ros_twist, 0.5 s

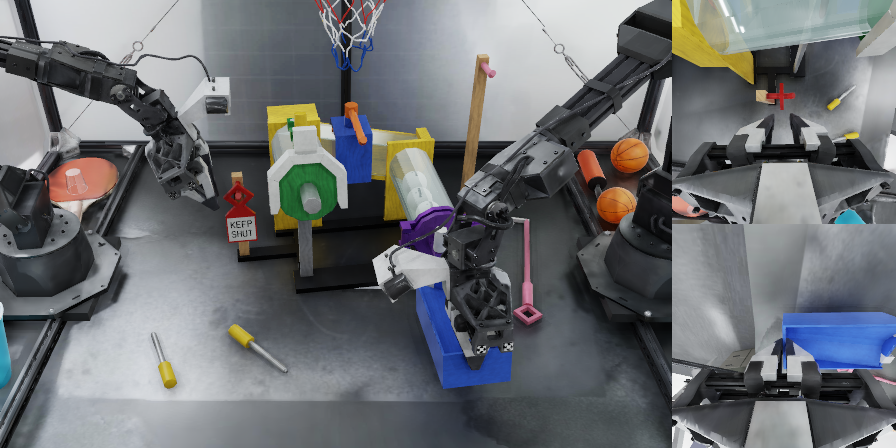R -231 -152 88, -15 -5 -99, 98 10 -15, 4. L 39 202 145, 8 -45 -89, -99 -15 -2, 26. Camera -830 7 729, 81 1 -59, 1 -100 0

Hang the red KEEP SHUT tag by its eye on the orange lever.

right_twist: {linear: {x: 0.011, y: -0.013, z: -0.033}, angular: {x: 0.05, y: -0.15, z: 0.07}}
right_gripper: {position: 0.000}
left_twist: {linear: {x: -0.001, y: -0.001, z: 0.000}, angular: {x: 0.01, y: 0.00, z: -0.01}}
left_gripper: {position: 0.025}
